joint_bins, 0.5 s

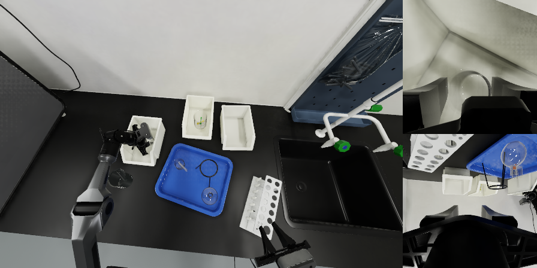R joints 14 40 -28 16 20 -16, 237 -230 219, 86 29 -42, -32 95 0, 39. L joints 5 148 -135 -19 62 73, 595 294 48, 41 -33 -85, -85 -49 -22, 51. Camera 280 -5 776, 45 2 -89, 7 -100 1

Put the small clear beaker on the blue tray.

128 128 128 128 128 128 117 129 72 168 131 138 116 137
